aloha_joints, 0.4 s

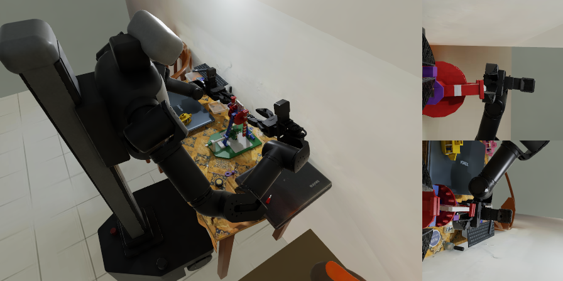R joints -29 -42 22 -97 -32 11 74, 452 -84 266, -1 96 -27, 99 4 11, 41. L joints -34 29 -45 -44 65 -32 -89, 470 113 179, 5 -97 25, -100 -6 -1, 11. Camera -62 -707 959, 30 60 -74, 89 -45 0
[-0.593, 0.510, -0.786, -0.776, 1.131, -0.557, -1.556, 0.12, -0.504, -0.741, 0.392, -1.693, -0.552, 0.192, 1.300, 0.44]

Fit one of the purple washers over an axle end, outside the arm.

[-0.590, 0.503, -0.794, -0.788, 1.122, -0.557, -1.537, 0.00, -0.504, -0.741, 0.392, -1.693, -0.552, 0.192, 1.300, 0.46]
